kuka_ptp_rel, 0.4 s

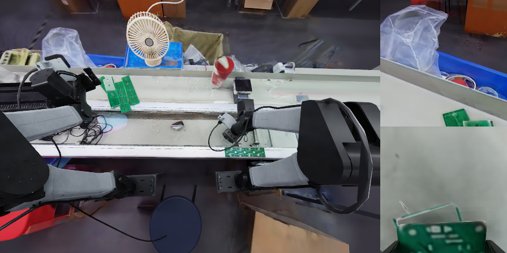R joints -4 99 31 -18 -3 -46, 225 -235 -66, 7 5 -100, 67 -74 1, 58. L joints 24 98 41 42 0 0, 433 424 148, 88 39 -26, 41 -91 0, 98. Camera 63 -1 559, 31 -4 -95, -4 -100 3

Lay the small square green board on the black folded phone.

R: PTP_REL {A1 -0.49, A2 -7.17, A3 2.53, A4 -10.02, A5 0.15, A6 0.65}
R: GRIP(54.8)
L: GRIP(98.2)
